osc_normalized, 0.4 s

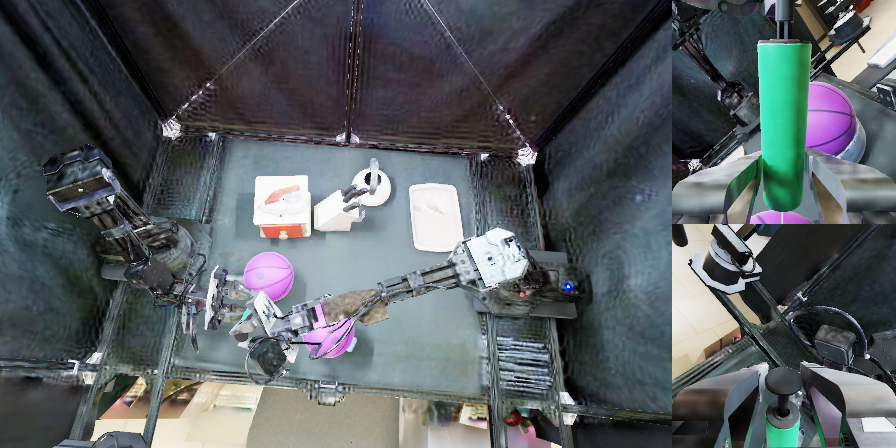R -232 187 260, -26 87 -43, 64 49 59, 25. L -153 181 171, -11 -99 -10, -75 15 -65, 24. Camera -296 0 1042, 39 1 -92, 8 -100 2

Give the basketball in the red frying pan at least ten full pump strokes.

[-0.156, 0.007, 0.199, 0.001, -0.004, 0.001, 1.00, 0.030, -0.005, -0.006, -0.004, 0.003, -0.001, 1.00]
